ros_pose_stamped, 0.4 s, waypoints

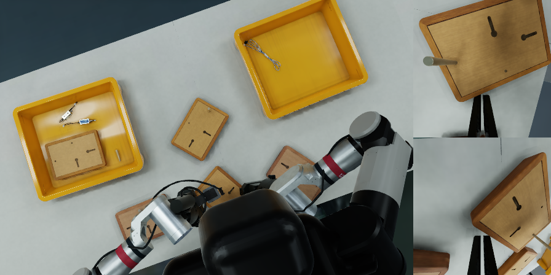R 115 -97 23, 15 28 -95, 23 92 31, 0. L 126 81 21, -7 -29 -96, -98 -17 13, 0. Camera 253 -4 1294, 5 -1 -100, -34 -94 -1
right_pose: {position: {x: 0.1146, y: -0.0970, z: 0.0229}, orientation: {x: 0.125, y: 0.979, z: 0.149, w: 0.057}}
right_gripper: {position: 0.0000}
left_pose: {position: {x: 0.1257, y: 0.0809, z: 0.0208}, orientation: {x: 0.763, y: -0.628, z: 0.063, w: 0.136}}
left_gripper: {position: 0.0000}

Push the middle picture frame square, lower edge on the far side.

right_pose: {position: {x: 0.0867, y: -0.0903, z: 0.0225}, orientation: {x: 0.125, y: 0.980, z: 0.147, w: 0.055}}
left_pose: {position: {x: 0.1568, y: 0.0664, z: 0.0214}, orientation: {x: 0.763, y: -0.629, z: 0.067, w: 0.136}}
